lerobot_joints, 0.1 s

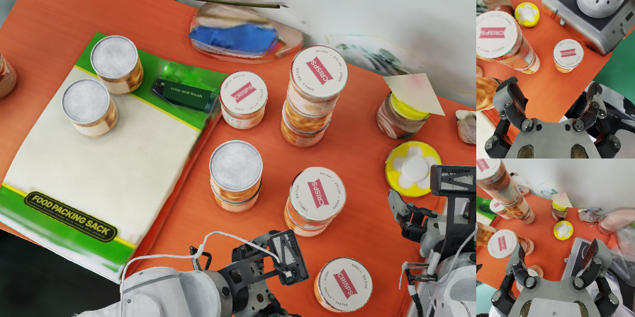R joints -89 -74 90 -127 -73 1 63, 456 -228 226, 81 16 -56, 19 -98 -1, 120. L joints 84 -70 -45 -118 75 -9 -51, 303 -53 138, 40 -65 -64, -85 -53 0, 119. Camera 193 1 1051, 29 7 -95, 22 -98 0
{"right_j1.pos": -89.4, "right_j2.pos": -74.0, "right_j3.pos": 89.6, "right_j4.pos": -127.4, "right_j5.pos": -73.0, "right_j6.pos": 0.7, "right_j7.pos": 62.6, "right_grip.pos": 100, "left_j1.pos": 83.8, "left_j2.pos": -69.6, "left_j3.pos": -45.1, "left_j4.pos": -118.2, "left_j5.pos": 75.2, "left_j6.pos": -9.1, "left_j7.pos": -50.6, "left_grip.pos": 99}

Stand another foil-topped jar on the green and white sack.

{"right_j1.pos": -89.4, "right_j2.pos": -74.0, "right_j3.pos": 89.6, "right_j4.pos": -127.4, "right_j5.pos": -73.0, "right_j6.pos": 0.7, "right_j7.pos": 62.6, "right_grip.pos": 100, "left_j1.pos": 83.8, "left_j2.pos": -66.1, "left_j3.pos": -52.7, "left_j4.pos": -125.1, "left_j5.pos": 69.3, "left_j6.pos": -8.2, "left_j7.pos": -56.1, "left_grip.pos": 100}
